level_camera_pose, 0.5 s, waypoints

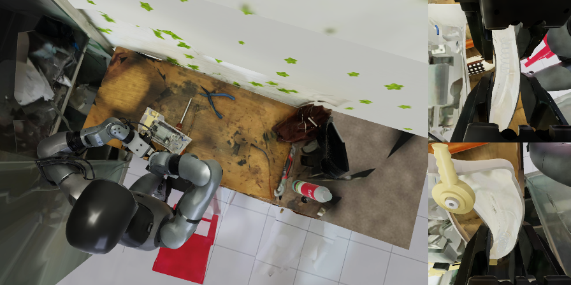R -212 848 7, -26 95 18, -55 0 -83, 28. L -235 839 24, 47 77 -44, -63 -6 -78, 28. Camera 940, 0 100 7, 100 0 0
R447712252474595518445500417028 L441710256547577456437494422028

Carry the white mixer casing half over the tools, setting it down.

R425715262470595511465500406000 L419712265557576470455498411000
